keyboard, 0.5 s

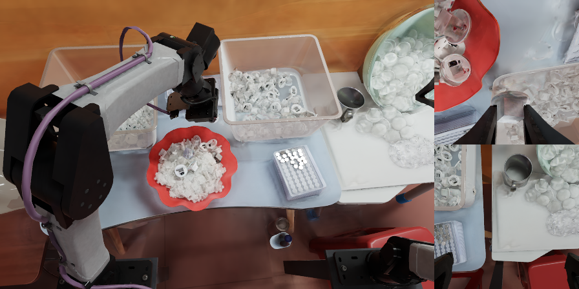R 420 338 268, -2 88 47, 100 -1 6, 90. L -1 533 347, 31 95 11, 5 -13 99, 21. Camera 652, 2 90 44, 100 -2 0

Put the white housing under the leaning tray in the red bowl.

L> a5 f7 s56 i7 e7 j6 x5
